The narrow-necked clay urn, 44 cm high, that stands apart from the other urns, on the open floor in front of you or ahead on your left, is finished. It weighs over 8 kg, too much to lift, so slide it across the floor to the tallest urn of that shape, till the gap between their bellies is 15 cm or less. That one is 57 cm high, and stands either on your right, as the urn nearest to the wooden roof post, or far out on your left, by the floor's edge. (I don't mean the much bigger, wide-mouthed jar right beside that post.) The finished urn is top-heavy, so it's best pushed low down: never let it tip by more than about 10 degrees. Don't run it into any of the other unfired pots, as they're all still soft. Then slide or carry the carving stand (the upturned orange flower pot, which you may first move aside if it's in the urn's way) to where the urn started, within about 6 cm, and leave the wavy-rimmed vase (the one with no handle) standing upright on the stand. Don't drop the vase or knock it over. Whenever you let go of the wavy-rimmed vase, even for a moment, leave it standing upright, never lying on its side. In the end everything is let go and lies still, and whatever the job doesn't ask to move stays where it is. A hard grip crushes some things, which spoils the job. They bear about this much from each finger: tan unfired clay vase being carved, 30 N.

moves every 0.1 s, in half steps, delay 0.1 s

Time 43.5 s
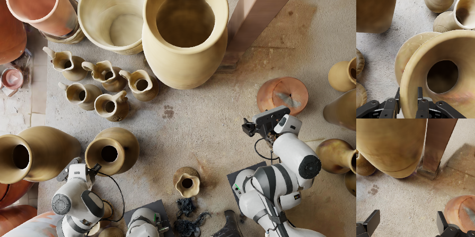C588 R570762264483587546594501534089e607721117 L398803201498599517565488575027e470699102

L549544409485482492490
L537548450482496489490
L525552483481502487490
L524554487479506486490
L516554500477506484490
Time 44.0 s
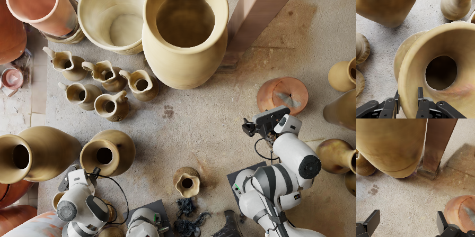C588 R570762264483587546594501534089e607721117 L398804198494598517552489585028e477702100

L516558504477506484490
L517556506477508484490
L513550516481508487490
L509544523483510487490
L505538528484510488490
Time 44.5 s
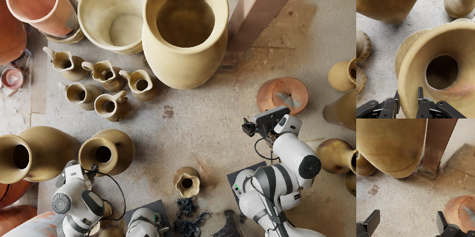C588 R570762264483587546594501534089e607721117 L396804199497599511550491586028e474699106

L504532534488510491490
L501528537490510491490
L498528543490510491490e443474564
L496528549490510491490
L496526550491510494490e442474566
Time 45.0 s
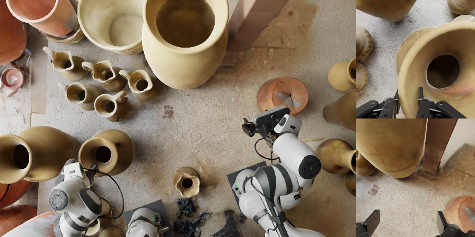C588 R570762264483587546594501534089e607721117 L396804199499600509550493586029e472698108

L496526550491510494490e442474566
L497524547493510494490
L500522543495508495490
L501520539497506495490
L500500500500500500490
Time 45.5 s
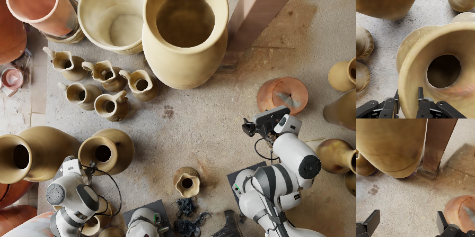C588 R570762264483587546594501534089e607721117 L395803200501600505551495586029e469697111

L500500500
L500498500
L501496502
L501494502
L501494502
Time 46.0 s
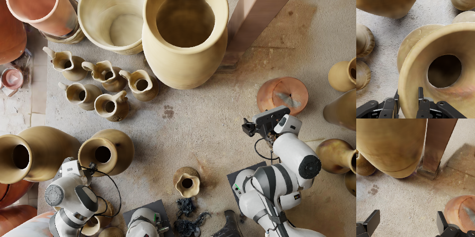C588 R570762264483587546594501534089e607721117 L395804199502600505551495586029e469697111

L501494502
L501494502
L501494502
L501494502
L501494502
L501494502
L501494502
L501494502
L501494502
L501494502
L501494502
L501494502
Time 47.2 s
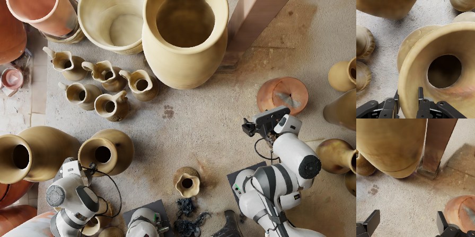C588 R570762264483587546594501534089e607720117 L395804199501600505551495586029e470697111

L501494502
R508498508499496498500 L501494502
R517496516498492493500 L501494502
R538490536494482484500 L501494502
R558486556487474476500 L501494502
R556488555487476478500 L501494502
R560490564483474477500 L501494502500500498514
R563492571482470473500 L501494502500500498509
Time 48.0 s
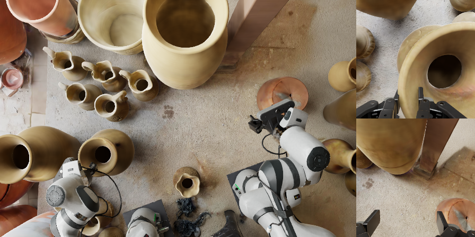C588 R577759268485589543590494544089e607715122 L395804199501600505551495586029e470697110

R558494564483472475500 L501494502500500498510
R561496569483470477500 L502496500499498498521
R567500570483468477500 L503498495499496496516
R568502566483468479500 L502502492497496495516
R572506567483468479500 L502486492497496495507
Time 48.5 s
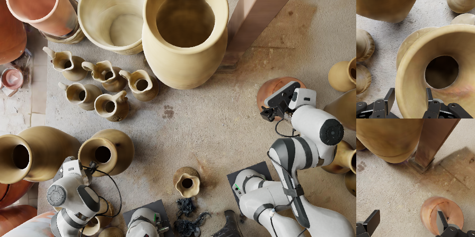C588 R588758279489594534579488559089e607705137 L395803200499600506553496585054e470697110

R575508570482466481500 L502470492497496495505
R576510568482466481500 L500454494499496496505
R580516567483466484500 L498440493
R583520566483466485500 L496430493
R585524564483464485500 L496426491
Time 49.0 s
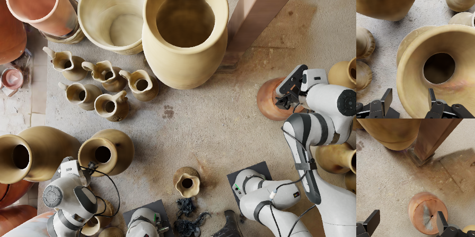C588 R601760289491597524565487575089e607698153 L396797200501600505553495585060e471698109

R562518548486474488500 L496446491
R561520546488474491500 L497452487498496500530
R561524544487472495500 L498454483498496500530
R571528547484468496500 L499450481498496500528
R558524541486476499500 L496456483498496501514
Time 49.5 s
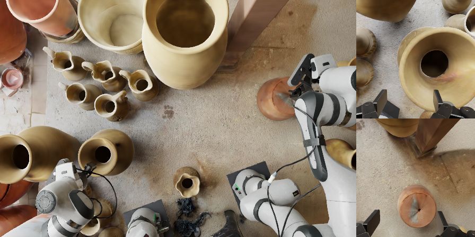C588 R614764297494598516550489586089e605695167 L397786200502600506552494585082e474699106

R559528544488476499500 L497458481
R559534544487474501500 L498460477
R567538544487470503500 L500458473
R557532537489476501500 L498464475
R561536536489476501500 L499466473
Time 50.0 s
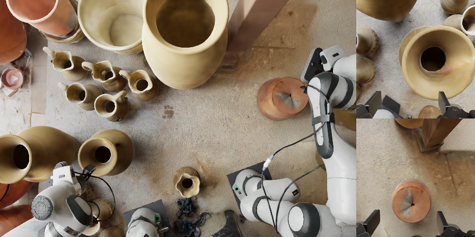C588 R627770303491599509535495593089e602694181 L399778198502600506553494585089e477701104

R562540534491474504500 L501470469
R570546532490470506500 L502470467
R566538527491478504500 L501476471
R572544524491478502500 L498480475
R573548522491476504500 L495484478
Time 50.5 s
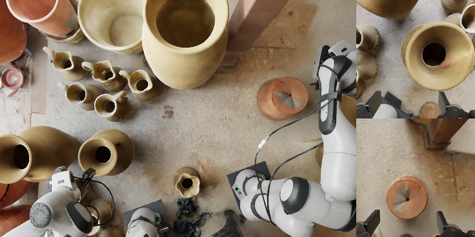C588 R638777307487599503520499598089e597696196 L401773194502600506552494585089e480703101

R579554522492474506500 L495488480
R570546517492478506500 L494490484
R574550516494478507500 L491494485
R573554514494476507500 L491496487
R577558513496474509500 L490498489
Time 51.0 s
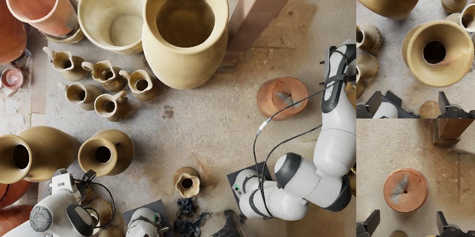C588 R650785309484599498506503600089e595701211 L402771193501600506552494585089e481704100

R563548512496480509500 L490498489
R566552508498480510500 L490498489
R565556506499478512500 L492498492
R569562503500476515500 L493498494
R560552500499480512500 L496500499
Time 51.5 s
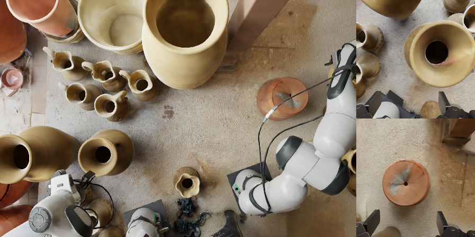C588 R662795309479598494492504600089e599708222 L401771192501600505552495586089e481704100

R562558499499482512500
R562560499501480513500
R566566498502478515500
R556556499501482513500
R552564499501484513500
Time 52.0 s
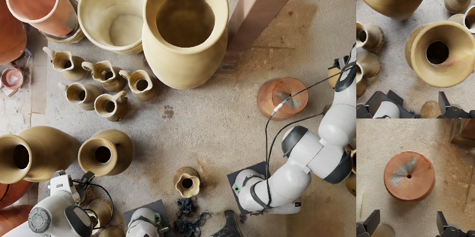C588 R673805307474596491479503598089e607716229 L401770191501600505551495586089e481704100

R547572501501484513500e566552525
R545582503501484513500e569556519
R539592501501488511500
R540598498501490504500
R534604496500492500500
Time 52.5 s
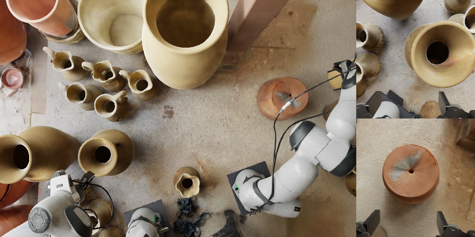C588 R679818306467594490472500596089e617724233 L401770191501600505551495586089e481704100

R520580501500492500500e535532507
R512580503e536528503
R512582501
R516590496
R515578491
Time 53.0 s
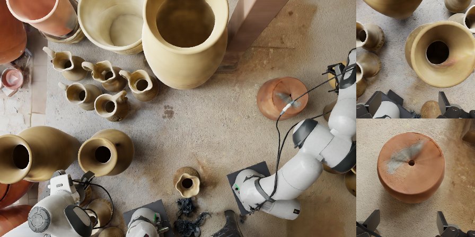C588 R681834307466594490469499595089e622730235 L401771191501600505551495586089e481704100

R511588490e533528500
R508592492e535528499
R506600491
R509582490
R509586488
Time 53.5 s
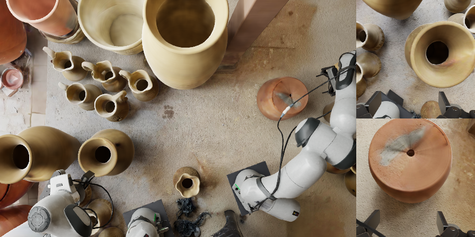C588 R682849307466594490468499595089e627735237 L400771192501600505551495586089e481704100

R507590489e536536497
R506598493e542544496
R506582493
R508586492
R512588495
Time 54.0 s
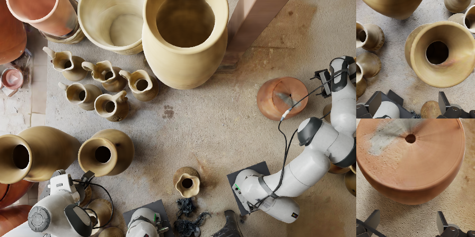C588 R681864307466594490467499594089e632742237 L401771192501600505551495586089e481704100

R511598499e539560499
R510584500e541556494
R510584502
R512576501
R514570501
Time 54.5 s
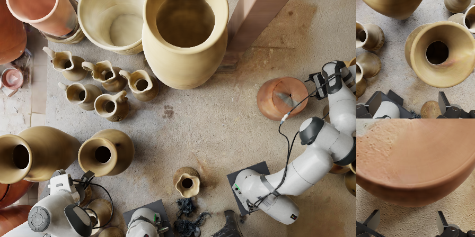C588 R681879306467594489467499594089e636750237 L400771192501600505551495586089e481704100

R512564501e531550491
R510556502e532546489
R509546504
R510538502
R510532500
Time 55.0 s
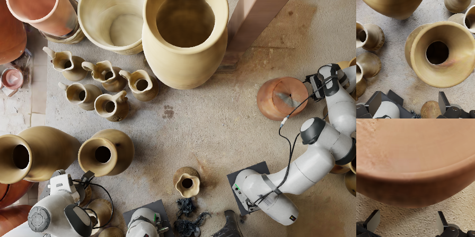C588 R682888306467594489467499594089e640757237 L400771192501600505551495586089e481704100

R508532500
R506532501e524528485
R506532501e527530484
R506528501
R508522500
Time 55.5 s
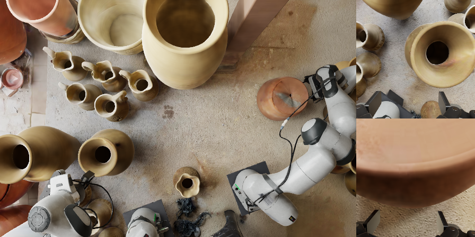C588 R682892306467594488467500594089e642760236 L400771192501600505551495586089e481704100

R509518498
R506514501
R504512501
R504512501
R504512499
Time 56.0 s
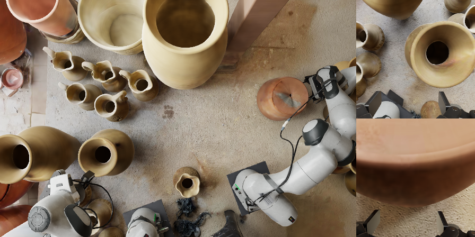C588 R682892306467594489467499595089e643761235 L400771192501600505551495586089e481704100

R504512501
R502510500
R502506500
hold
hold
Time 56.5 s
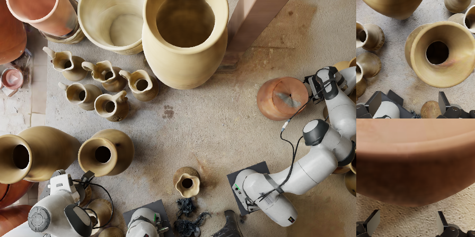C588 R683894306467594489468500595089e644762235 L400771192501600505551495586089e481704100

hold
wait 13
R490496498498498500500
R482498500498494500500
R467498498498492500500
R456498495500490500500
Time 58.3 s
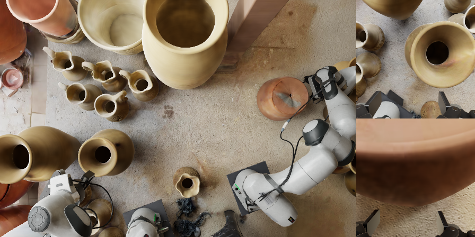C588 R682895306467594489467500595089e644762235 L400771192501600505551495586089e481704100

R453492490500492500500e500462490
R456486485500494498500e506452483
R453482480
R444476476
R433474471498502508500
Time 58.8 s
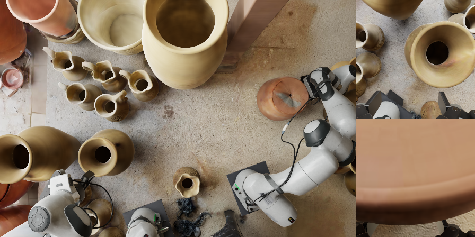C588 R679895307472595488462501593089e643760235 L400771192501600505551495586089e481704100

R423474469498504510500
R412474466495504511500
R401474461495502513500
R391474458492502515500e502438474
R382470454490502516500e501436471
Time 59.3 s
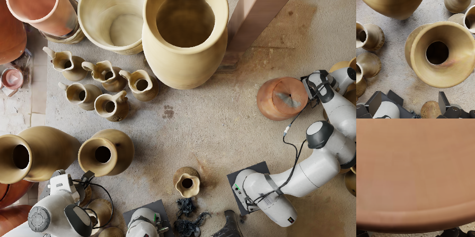C588 R679894306476597491463499593089e644755233 L400771192501600505551495586089e481704100

R374464452489502520500
R369464449488502522500
R369468449489500520500
R369472449489500518500
R369476449489500518500e488440483
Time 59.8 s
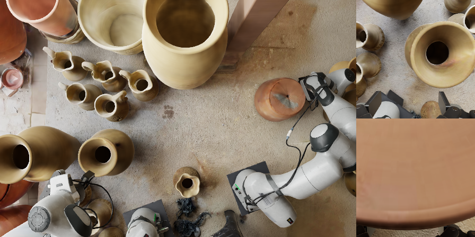C588 R675892305476597492463499593089e644751231 L400771192501600505551495586089e481704100

R369480449489500518500e490444483
R361482445489500520500
R363482447486500521500e490450483
R365482446486502521500
R369484447486502523500
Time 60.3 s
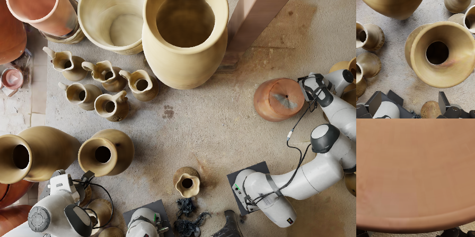C588 R673892304477597493463498593089e644749230 L400771192501600505551495586089e481704100

R371488447486500521500
R373492448489500520500
R367492446489500520500e489456487
R369490445489500520500
R364488443486500521500
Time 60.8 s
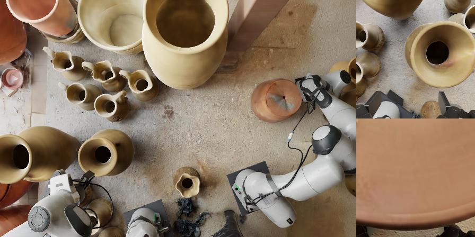C588 R669891303477597493463498593089e644746229 L400771192501600505551495586089e481704100

R364488443486500521500
R366486442486502521500
R366486442486502521500e485454486
R366484442486502521500
R362484441486502521500
